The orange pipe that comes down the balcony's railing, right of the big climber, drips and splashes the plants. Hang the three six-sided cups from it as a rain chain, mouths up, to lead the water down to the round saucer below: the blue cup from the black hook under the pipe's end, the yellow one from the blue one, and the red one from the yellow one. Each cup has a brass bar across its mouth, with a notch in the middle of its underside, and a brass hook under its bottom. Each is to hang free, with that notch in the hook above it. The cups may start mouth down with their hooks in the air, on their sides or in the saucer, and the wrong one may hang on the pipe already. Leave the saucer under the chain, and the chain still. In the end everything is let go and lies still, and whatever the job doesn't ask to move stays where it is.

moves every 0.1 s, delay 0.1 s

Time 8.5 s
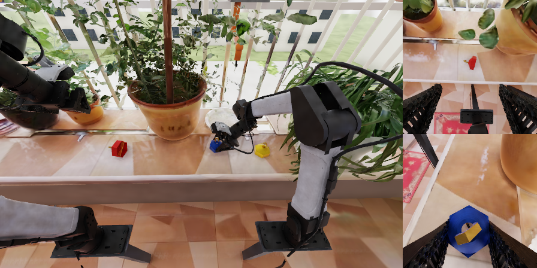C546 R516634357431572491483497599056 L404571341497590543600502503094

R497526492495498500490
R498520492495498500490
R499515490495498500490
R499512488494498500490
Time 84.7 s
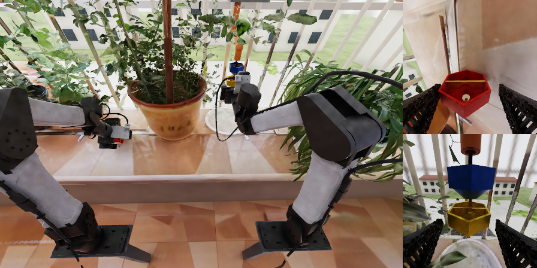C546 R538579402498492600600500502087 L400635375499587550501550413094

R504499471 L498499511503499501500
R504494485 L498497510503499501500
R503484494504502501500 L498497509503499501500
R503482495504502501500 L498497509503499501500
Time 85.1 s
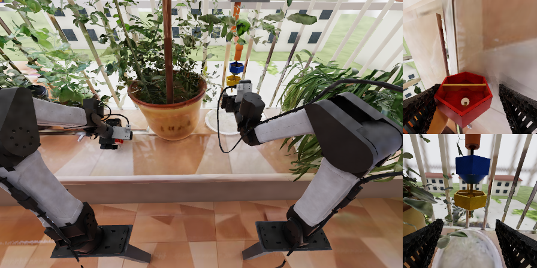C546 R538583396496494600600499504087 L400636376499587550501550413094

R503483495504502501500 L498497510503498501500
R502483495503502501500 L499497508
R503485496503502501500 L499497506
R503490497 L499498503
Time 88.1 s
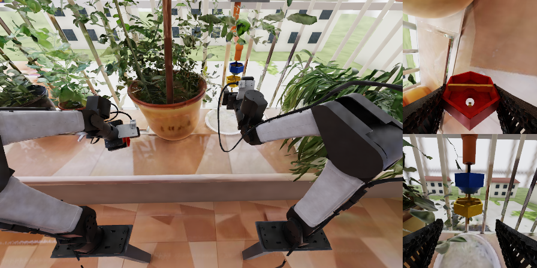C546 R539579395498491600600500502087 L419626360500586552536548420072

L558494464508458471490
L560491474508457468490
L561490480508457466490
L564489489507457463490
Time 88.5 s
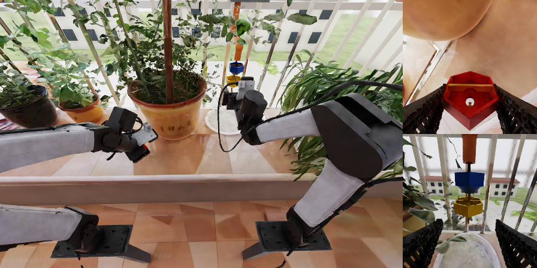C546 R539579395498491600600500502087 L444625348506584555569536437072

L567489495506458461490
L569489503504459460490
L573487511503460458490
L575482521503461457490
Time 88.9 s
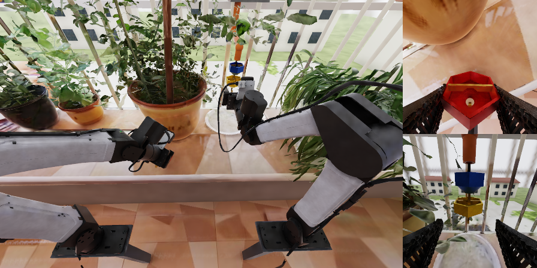C546 R539579395498491600600500502087 L470627342515582555594506467072

L576480526502462456490
L576482530500468458490
L576484531498474460490
L560493531500481469490
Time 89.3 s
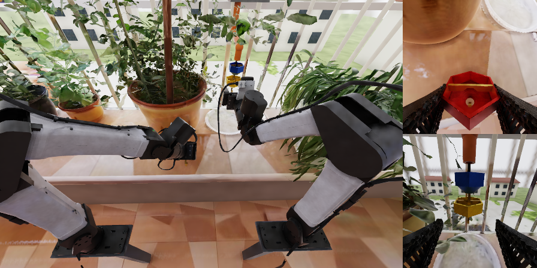C546 R539579395498491600600500502087 L494628349525578557596473495072

L545500530502487476490
L520515519501492486490
L504524511500495493490
L502515509502496496490
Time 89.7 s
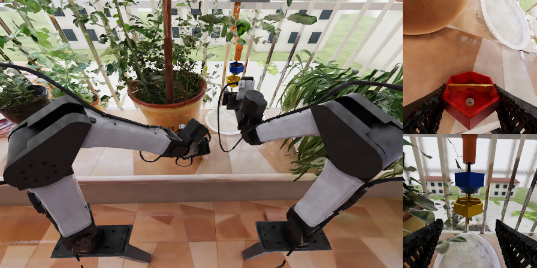C546 R539579395498491600600500502087 L501635353528577558593464503072

L503508508505496497490
L501502507505496497490
L498502506504496499490
L495502505503497500490
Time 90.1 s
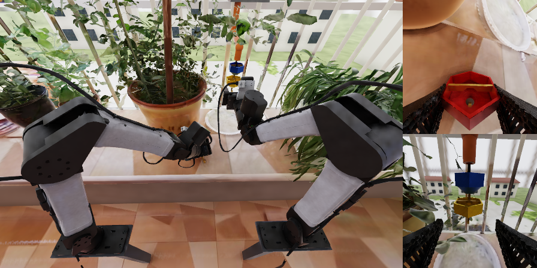C546 R539579395498491600600500502087 L502635354529575559592462503072

L495502504503497500490
L495502504503497500490
L495502504503497500490
L495502503502497500490
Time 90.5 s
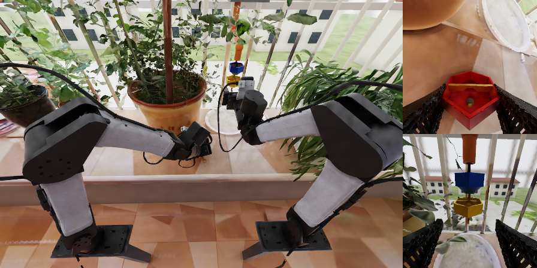C546 R539579395498491600600500502087 L502635355528574561592461504072

L495501502
L496501501
L498501500
L499501499
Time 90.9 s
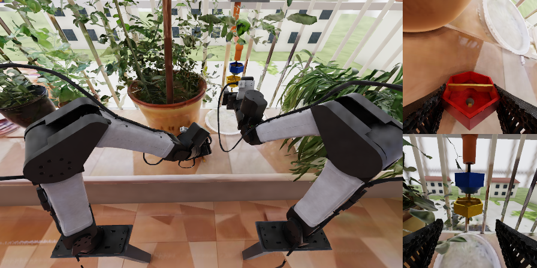C546 R539579395498491600600500502087 L501635355528573562592461505072

L499501499
L499501499
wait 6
R492514496493494497507 L499501499499501501519
R485529493487489495507 L499502499499501501519
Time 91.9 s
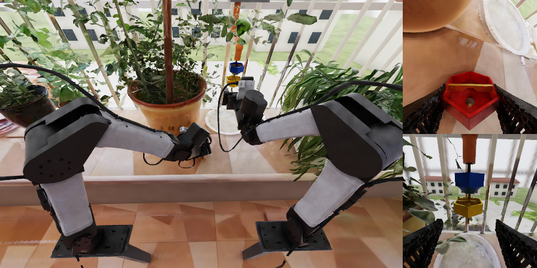C546 R539579395498491600600500502090 L501636355528573562592461505072

R478547474477480493500 L499502499499500501517
R473558456469473492500 L499502498
R474560435464468495500 L494497493499499504500
R473556425462467499500 L487493488499498507500
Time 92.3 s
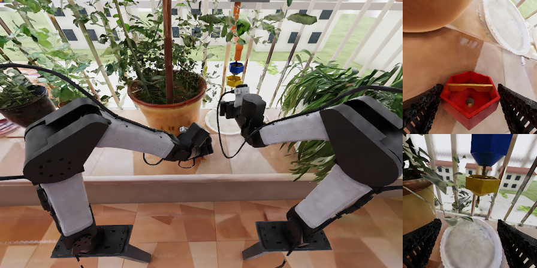C546 R533593387480517596597494522093 L501636355527574562592462505089

R473555420461467502500 L481486479498498507500
R474558418459468504500 L479476472498499506500
R474558418457470506500 L476462467499499505500
R475554419457472507500 L475452467499499504500
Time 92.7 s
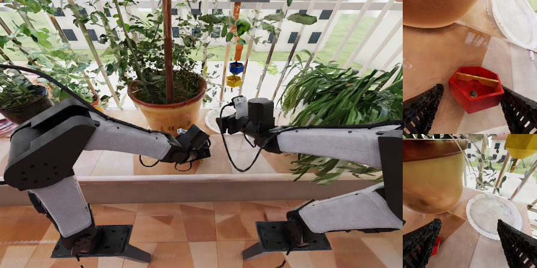C546 R525604368453545576587508549093 L495633348521577560595469507090

R477549424458475509500 L473444467502499500500
R478542428460478510500 L469442467503498497500
R480533446468484509500 L471459469503499495500
R483528463475490507500 L476477472501500494500
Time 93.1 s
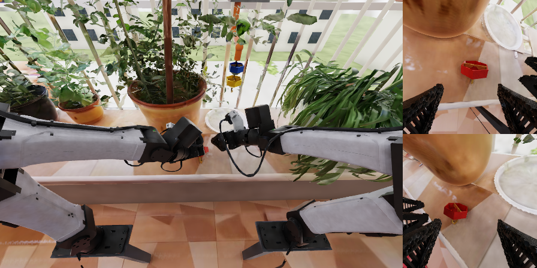C546 R519617351436562545574533558093 L489615339524574563593465505090

R484521484484495504500 L484493480499501497500
R484511499493498502500 L492498488
R484501506498499502500 L500494494
R485496509 L502493495500501497500
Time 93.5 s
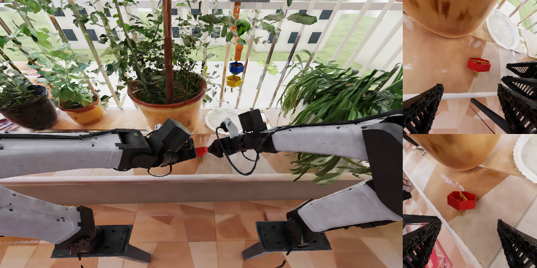C546 R515624349435568535572541556093 L484615335524574562593465506090

R490495507501500503500 L502493495500501497500
R493495505502501503500 L502493495500501497500
R495495503502501502500 L501493496501501497500
R496494503502500502500 L501495497
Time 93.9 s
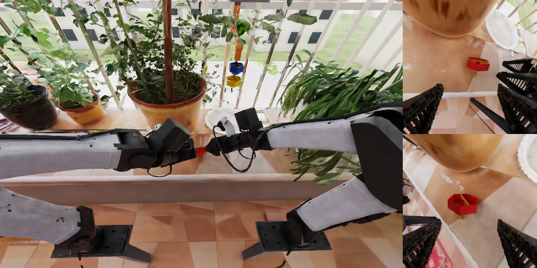C546 R513624350435567534572541556093 L484614335526574563593463506090

R497495502 L501498498
R497495503
R497496502
R498496501
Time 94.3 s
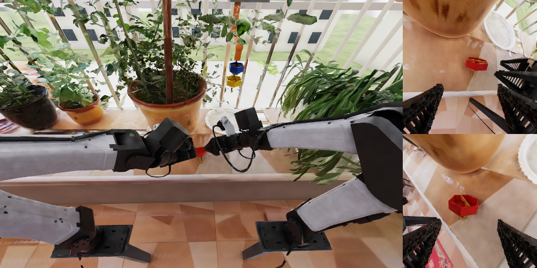C546 R513623351434567535572541556093 L484613334527573563592462505090

R498497501
R499498500
hold
hold
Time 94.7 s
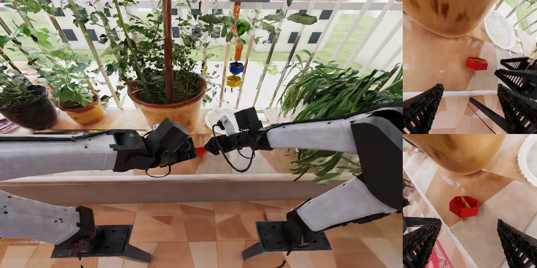C546 R513623351434566536571541556093 L484613334527573562592462505090

R501501505502507500500
R502503510503515500500
R493509506504518501500
R486516498502519502500
R479521498501514502500
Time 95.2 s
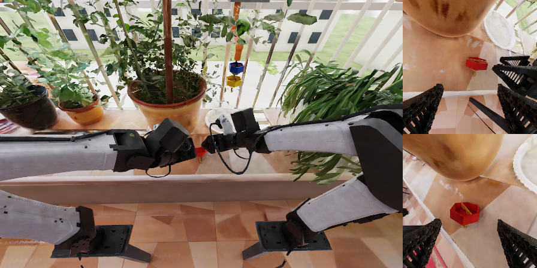C546 R508623352437563545576541551093 L484613334527573562592462505090

R475522505501510502500
R482527513500508500500
R485528517499506499500
R489520518500505499500
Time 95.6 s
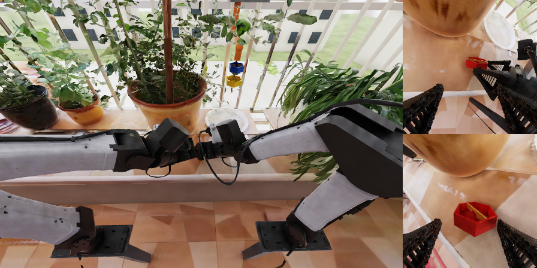C546 R500632352439565546579542545093 L484613334527573562592462505090

R490515516501503500500
R495508510
R499505506
R501502504
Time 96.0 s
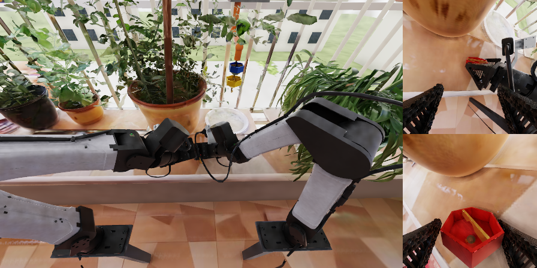C546 R497636355439565546579542544093 L484613334527573562592462505090

R502502503
R502503503
R502503503
R502503502
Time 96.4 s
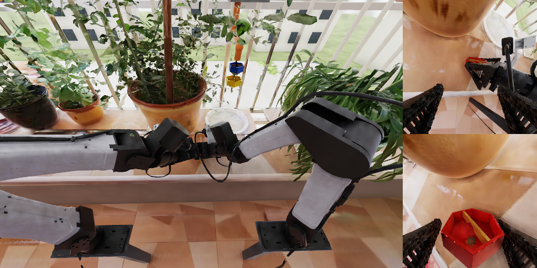C546 R497635355439564547579542544093 L485613334527573563592462505090

R502503501
R501502501
hold
hold
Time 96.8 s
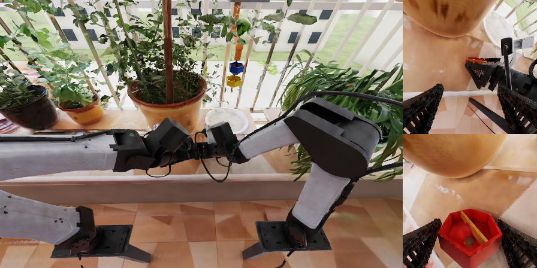C546 R498636356440564548580541544093 L485613334527573563592462505090

hold
hold
hold
R500500500500500500460
R500500500500500500460
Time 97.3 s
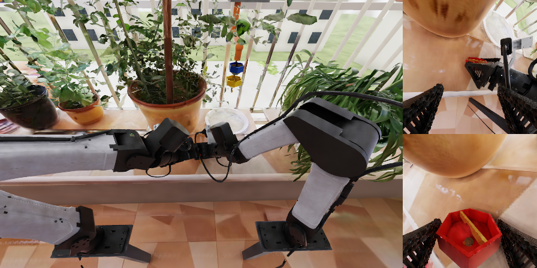C546 R498636356440565548580541544075 L485613334527573563592462505090

R500500500500500500460
R500499500500500500460
R503505495497500498460
R506511490494499495460
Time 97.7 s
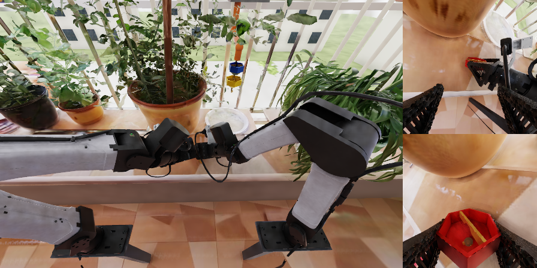C546 R498636356440565548580541544072 L485613334527573563592462505090

R510504484493497496490
R514498477493495497490
R509466487503492507490
R501436498514489518490
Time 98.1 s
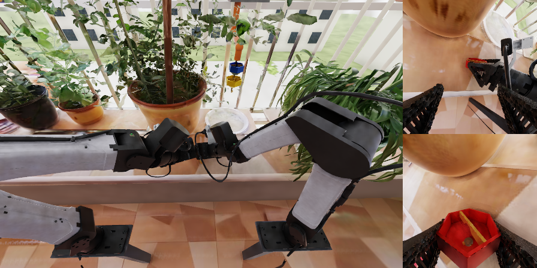C546 R499635354440566546580542543072 L485613334527573563592462505090

R504429514523486526490
R507434524529485529490
R518448527533483526490
R523455527536481523490
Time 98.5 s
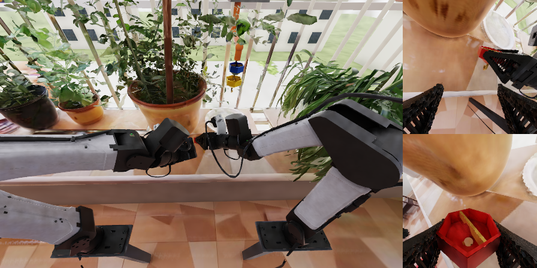C546 R504618363426540554567548557072 L485613334527573563592462505090

R528459531540480518490
R532457535544480514490
R537462540546481509490
R539465545547483505490
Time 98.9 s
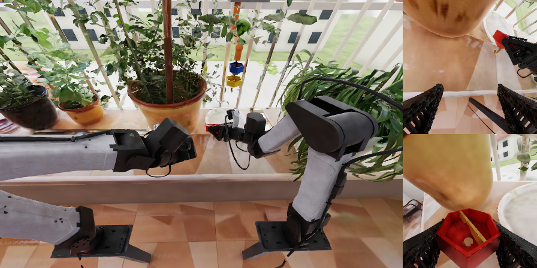C546 R518615380417513555555539574072 L485613334527573563592462505090

R540476544541487500490
R539488542532491497490
R526485530523493497490
R516481521515495497490
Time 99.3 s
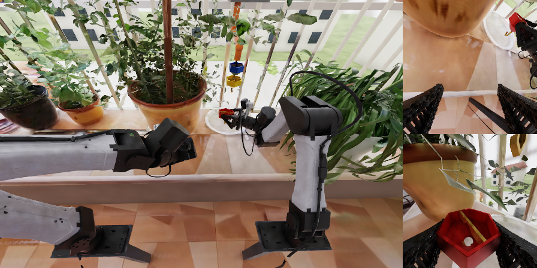C546 R533611399415495553552514584072 L485613334527573563592462505090

R506472508512495498490
R501466503511496498490
R500475499507497498490
R500481497505497498490
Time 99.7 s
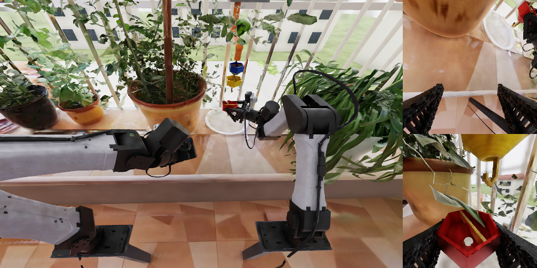C546 R534606402414491551551506586072 L485613334527573563592462505090

R500483496505497498490
R501483496504498498490
R501484496504498498490
R501484496504498498490
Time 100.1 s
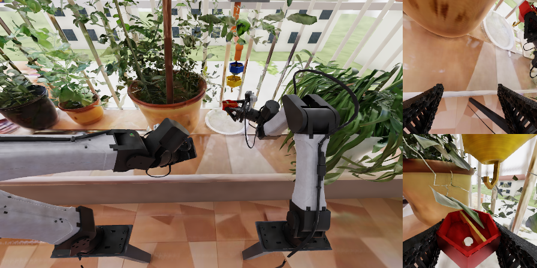C546 R534605402414491550550505587072 L485613334527573563592462505090

R500486497503498499490
R501489498
R501495499
hold
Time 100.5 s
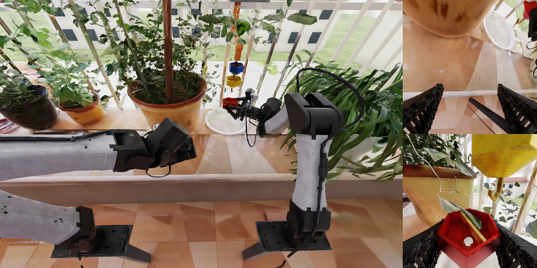C546 R533601401413490548548501588072 L485613334527573563592462505090

R502501501
R502501502
hold
hold
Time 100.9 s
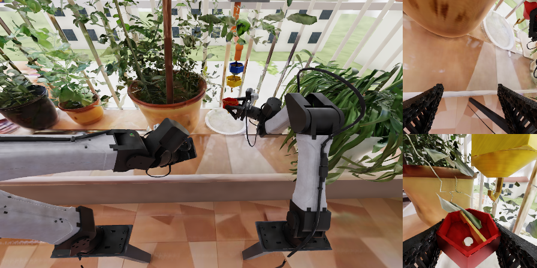C546 R534601401413490548548502588072 L485613334527573563592462505090

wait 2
R500502501498500500490
R501503503497500500490
R503498507496500500490
R505492512
R505485512
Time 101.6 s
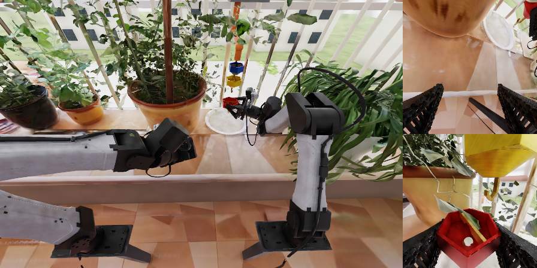C546 R535601403413491548548504588072 L485613334527573563592462505090

R504481510499500500490
R502479504
R500477501500499500490
R500479499
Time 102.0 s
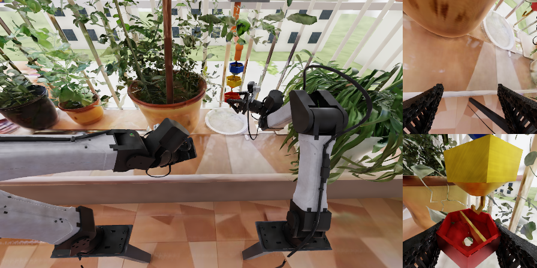C546 R536594406413491549549504587072 L485613334527573563592462505090

R500480499501500500490
R500487501
R500491504
R500495508
